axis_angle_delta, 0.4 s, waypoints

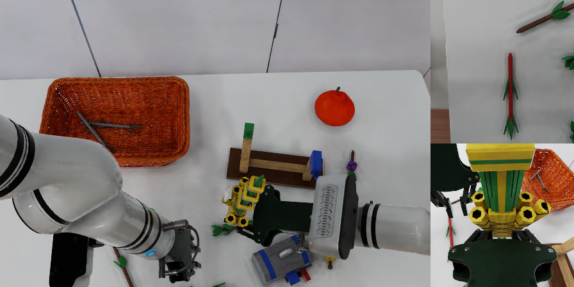R 334 -43 153, 29 81 -51, 96 -24 15, 24. L 273 26 120, 5 -31 -95, 100 4 4, 17. Camera 110 -6 764, 50 -1 -87, -2 -100 0

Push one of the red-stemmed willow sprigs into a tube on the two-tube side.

right position: 0.0 0.0 0.0; rotation: 1.00 0.03 -0.02 0.1; gripper: 0.0
left position: -0.9 -0.5 -4.6; rotation: 0.82 0.42 0.40 6.1; gripper: 1.7
